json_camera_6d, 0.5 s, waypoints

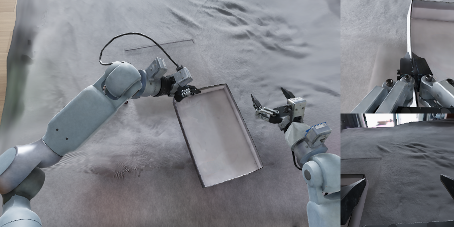R 304 -71 807, -27 -74 62, 96 -23 15, 101. L 98 -75 876, 76 4 64, 32 84 -43, 3. Camera 850, 4 -42 -91
{"right": {"position": [0.304, -0.071, 0.807], "rotation": [-0.035, -0.638, -0.770, 0.962, -0.229, 0.146], "gripper": 0.101}, "left": {"position": [0.098, -0.075, 0.876], "rotation": [0.563, -0.536, -0.630, 0.317, 0.843, -0.434], "gripper": 0.003}}

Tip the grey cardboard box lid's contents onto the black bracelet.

{"right": {"position": [0.304, -0.071, 0.807], "rotation": [-0.035, -0.638, -0.770, 0.962, -0.229, 0.146], "gripper": 0.101}, "left": {"position": [0.155, -0.043, 0.911], "rotation": [0.543, -0.593, -0.595, 0.319, 0.801, -0.507], "gripper": 0.000}}
